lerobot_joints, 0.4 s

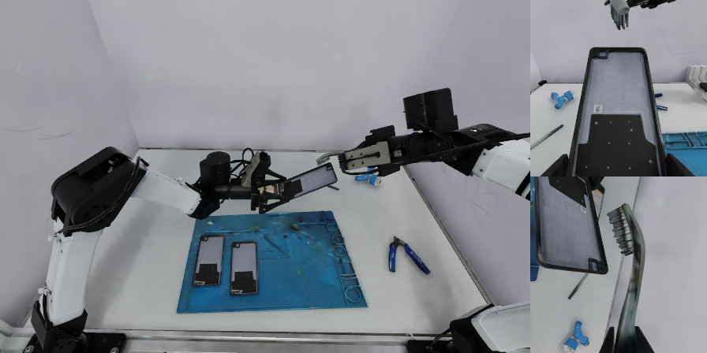R joints 23 75 71 -31 -12 -90, 353 -210 287, 66 50 -57, 53 23 82, 15. L joints -40 122 69 49 46 5, 342 -41 174, 8 -100 -6, -100 -8 -4, 73. Camera -168 5 656, 76 1 -65, 2 -100 1
{"right_j1.pos": 23.3, "right_j2.pos": 75.4, "right_j3.pos": 71.5, "right_j4.pos": -30.7, "right_j5.pos": -11.9, "right_j6.pos": -89.7, "right_grip.pos": 16, "left_j1.pos": -40.1, "left_j2.pos": 122.0, "left_j3.pos": 68.9, "left_j4.pos": 49.2, "left_j5.pos": 45.7, "left_j6.pos": 4.7, "left_grip.pos": 78}

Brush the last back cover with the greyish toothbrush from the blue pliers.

{"right_j1.pos": 39.3, "right_j2.pos": 74.6, "right_j3.pos": 65.8, "right_j4.pos": -30.2, "right_j5.pos": 12.1, "right_j6.pos": -84.2, "right_grip.pos": 0, "left_j1.pos": -39.0, "left_j2.pos": 116.2, "left_j3.pos": 65.9, "left_j4.pos": 31.0, "left_j5.pos": 50.2, "left_j6.pos": 15.8, "left_grip.pos": 67}
